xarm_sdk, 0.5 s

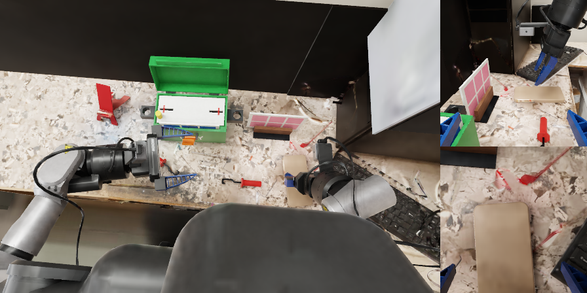R 280 -220 80, 36 7 -93, 10 -99 -3, 97. L 286 108 205, 20 -98 -9, -98 -20 0, 100. Camera 125 17 914, 26 2 -97, 8 -100 0
right.set_servo_cartesian([279.7, -220.2, 80.3, -177.9, -21.6, 4.7])
right.set_gripper_position(811)
left.set_servo_cartesian([285.5, 108.0, 204.8, -178.6, -84.8, -80.0])
left.set_gripper_position(834)

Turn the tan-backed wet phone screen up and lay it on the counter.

right.set_servo_cartesian([280.1, -211.5, 75.4, -179.0, -18.5, 5.9])
left.set_servo_cartesian([282.4, 106.4, 206.4, -182.0, -86.0, -76.3])
left.set_gripper_position(837)
